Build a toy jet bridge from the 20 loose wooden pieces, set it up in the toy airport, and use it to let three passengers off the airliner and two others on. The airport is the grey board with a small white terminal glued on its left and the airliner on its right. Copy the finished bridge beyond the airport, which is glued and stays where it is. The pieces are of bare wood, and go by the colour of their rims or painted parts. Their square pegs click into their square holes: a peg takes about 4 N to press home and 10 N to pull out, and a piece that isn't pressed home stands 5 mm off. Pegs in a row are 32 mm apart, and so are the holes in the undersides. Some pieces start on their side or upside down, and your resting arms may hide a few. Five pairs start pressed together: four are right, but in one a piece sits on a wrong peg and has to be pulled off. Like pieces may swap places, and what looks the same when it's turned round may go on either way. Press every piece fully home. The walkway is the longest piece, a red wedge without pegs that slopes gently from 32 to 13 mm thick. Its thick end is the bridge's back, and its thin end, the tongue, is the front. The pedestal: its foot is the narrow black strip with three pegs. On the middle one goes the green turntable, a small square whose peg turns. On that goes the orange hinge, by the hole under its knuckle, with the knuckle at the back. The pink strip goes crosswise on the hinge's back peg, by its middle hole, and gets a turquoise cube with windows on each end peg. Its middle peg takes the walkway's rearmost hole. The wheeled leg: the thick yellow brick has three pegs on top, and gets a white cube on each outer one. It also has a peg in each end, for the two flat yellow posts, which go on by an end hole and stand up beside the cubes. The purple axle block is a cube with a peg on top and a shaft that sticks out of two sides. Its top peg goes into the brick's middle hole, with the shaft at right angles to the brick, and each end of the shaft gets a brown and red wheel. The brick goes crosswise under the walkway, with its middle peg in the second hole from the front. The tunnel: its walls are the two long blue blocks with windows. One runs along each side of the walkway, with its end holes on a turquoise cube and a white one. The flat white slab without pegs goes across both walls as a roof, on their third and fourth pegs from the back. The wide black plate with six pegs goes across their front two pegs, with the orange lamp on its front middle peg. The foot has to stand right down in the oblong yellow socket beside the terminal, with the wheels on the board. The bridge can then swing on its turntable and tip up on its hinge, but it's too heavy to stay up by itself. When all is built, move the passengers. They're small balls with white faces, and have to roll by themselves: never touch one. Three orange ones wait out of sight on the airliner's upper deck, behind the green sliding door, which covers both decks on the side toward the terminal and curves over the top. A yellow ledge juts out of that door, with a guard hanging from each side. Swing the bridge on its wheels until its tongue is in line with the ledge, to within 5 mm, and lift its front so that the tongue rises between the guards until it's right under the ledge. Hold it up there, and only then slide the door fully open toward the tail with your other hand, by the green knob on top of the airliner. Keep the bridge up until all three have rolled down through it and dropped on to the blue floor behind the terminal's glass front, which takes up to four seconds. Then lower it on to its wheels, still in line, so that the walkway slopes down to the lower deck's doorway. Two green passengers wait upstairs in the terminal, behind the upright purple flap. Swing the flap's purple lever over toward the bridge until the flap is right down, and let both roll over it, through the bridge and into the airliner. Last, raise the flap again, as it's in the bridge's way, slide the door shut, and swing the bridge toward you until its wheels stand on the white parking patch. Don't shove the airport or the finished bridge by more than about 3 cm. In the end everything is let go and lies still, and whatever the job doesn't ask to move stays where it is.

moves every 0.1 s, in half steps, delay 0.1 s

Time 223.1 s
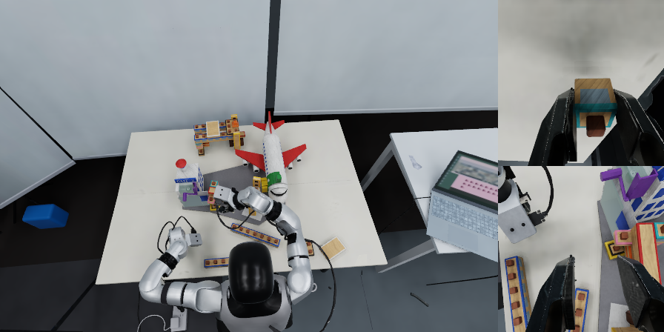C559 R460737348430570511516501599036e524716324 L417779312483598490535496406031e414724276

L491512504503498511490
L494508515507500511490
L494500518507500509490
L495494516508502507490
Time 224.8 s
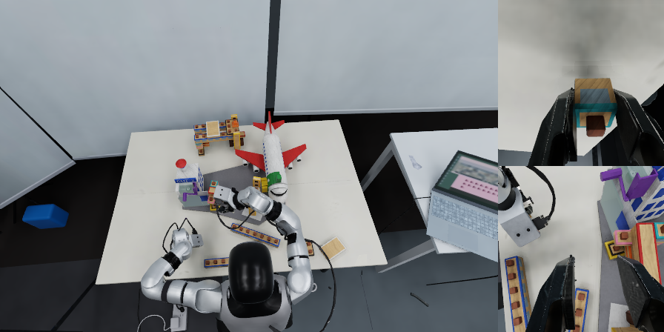C559 R460737348430570511516501599036e524716324 L416782313475597491535501406031e415725278

L503536499
L501528498
L499518497
L501516498
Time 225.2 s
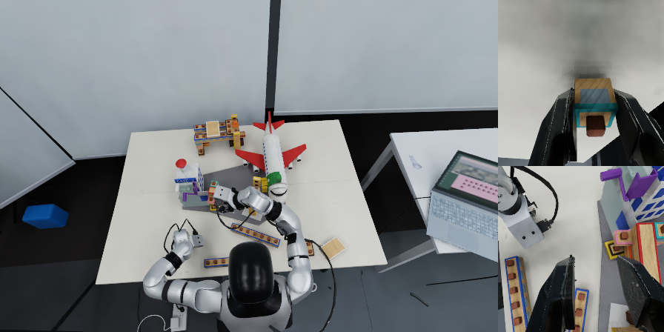C559 R460737348430570511516501599036e525716324 L416786313476597491536500407031e415727278

L502512497e500496507
Re506492501 L502508497e500494507
Re506492501 L502506492
L502506492
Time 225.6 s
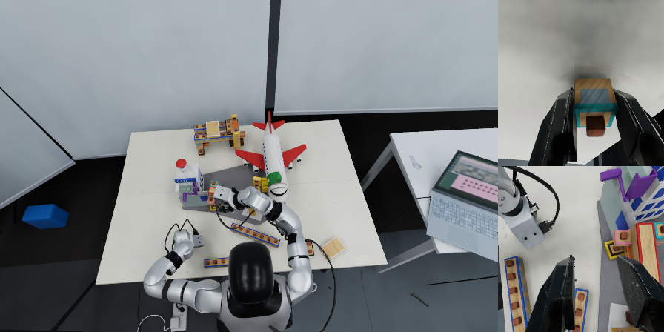C559 R460737348430570511516501599036e525715324 L416787314476597492536501407031e415727279

L502502497496500500521
L502502497496500500521
L502502497497500501516
hold
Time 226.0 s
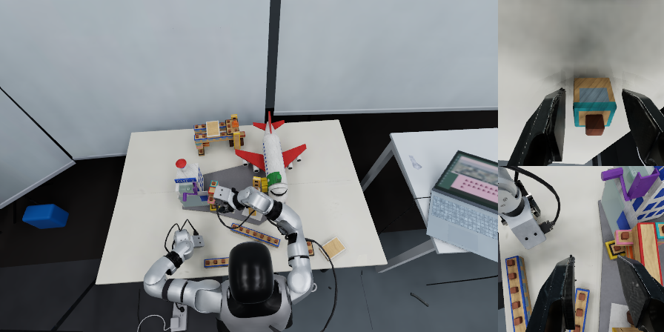C559 R460737348430570511516501599036e525715324 L416787313476596490536499407049e415727279

hold
hold
hold
R530492497501508503500 L503484499
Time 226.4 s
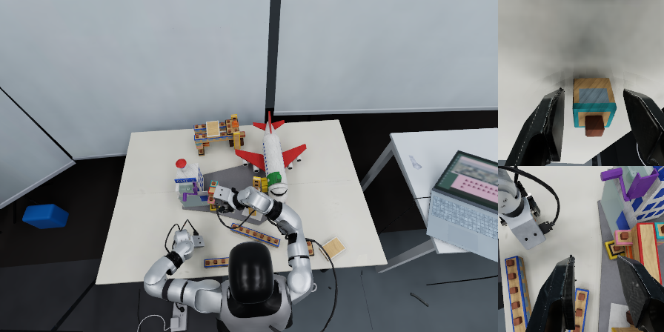C559 R460737348430570511516501599036e526715324 L416787313475596490536500407051e415727279

R558486492502518504500 L504468500
R577480483501522505500 L505454503
R578490479504520505500 L506452513508496498500
R580502478504520505500 L507454520514492496500
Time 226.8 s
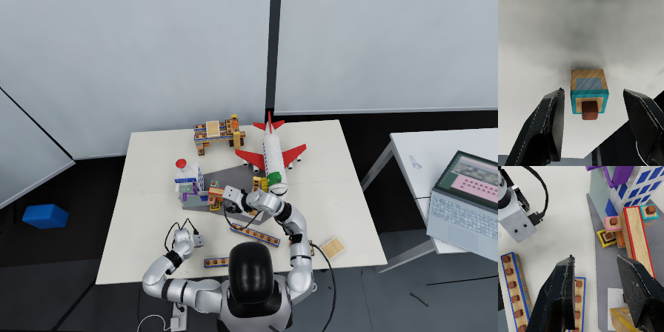C559 R470735348431569521528499596036e532719324 L417783313475596490535499406051e415725279

R575514472501518505500 L509456524515488495500
R568524471501516505500 L510464527518486492500
R564532475503514506500e586530465 L508474530523484493500e501482503
R562536478505514508500e590526454 L507480532526482492500e499486502
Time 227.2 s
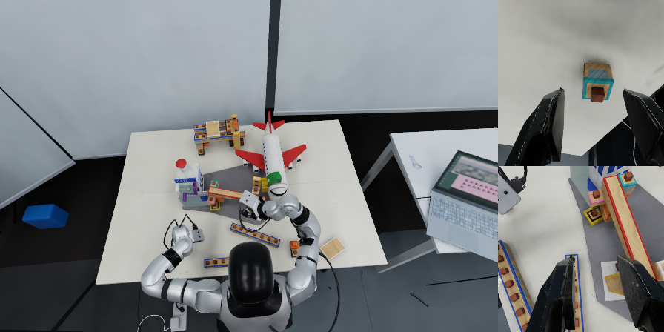C559 R485739346434568532541498591036e545724321 L419777317479598497541506409051e415722279

R535524484504508505500 L507480535525480489500
R504510481 L506484536525478485500
R493500491 L529468541527480486500
R499504495e515484495 L551458532522480490500
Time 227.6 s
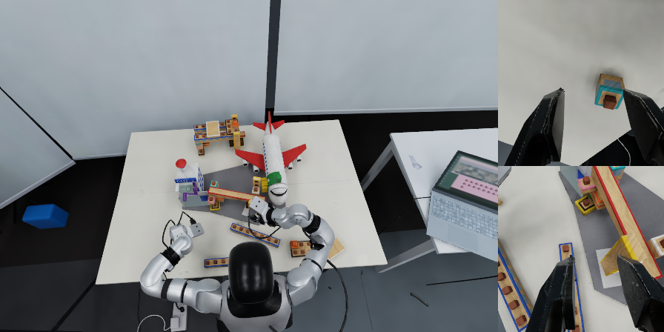C559 R491743344434565537546496589036e555726315 L420774322485598509551516416051e415721280

R499504497e517480491 L550460522516486496500
R499504497 L537476501504496489500
R495504497 L526488488496504479500
L509496489496512467500
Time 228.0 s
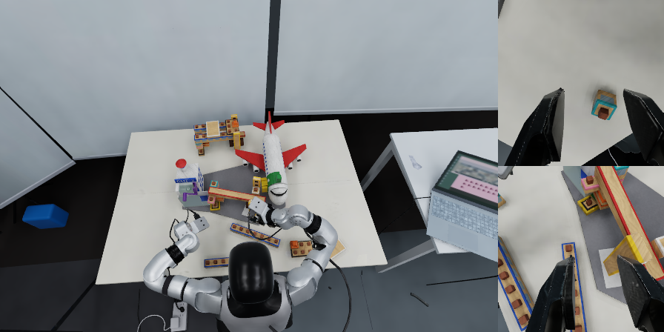C559 R491743343434566536545497589036e556724315 L428769325490598515558518420051e416722283

L489500496499514462500
Re510484494 L469502498504516458500
Re510484494 L466496506509518457500
L462492501516520458500
